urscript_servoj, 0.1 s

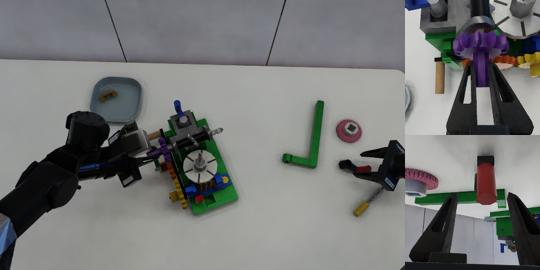R joints -24 116 -83 54 41 92, 349 -371 47, 26 56 -79, -90 43 1, 53. L joints -24 96 -68 16 -26 38, 330 120 139, 38 -68 -63, -91 -39 -13, 16. Camera 71 4 894, 38 1 -93, 3 -100 0
servoj([-0.4203, 2.0238, -1.4422, 0.9371, 0.7071, 1.6135]) # right
rq_move(117) # right
servoj([-0.4202, 1.6721, -1.1824, 0.2814, -0.4505, 0.6589]) # left
rq_move(213) # left

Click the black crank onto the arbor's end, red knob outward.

servoj([-0.3750, 2.0220, -1.3891, 0.8517, 0.6917, 1.6542]) # right
rq_move(118) # right
servoj([-0.4198, 1.6784, -1.1833, 0.2724, -0.4615, 0.6628]) # left
rq_move(255) # left
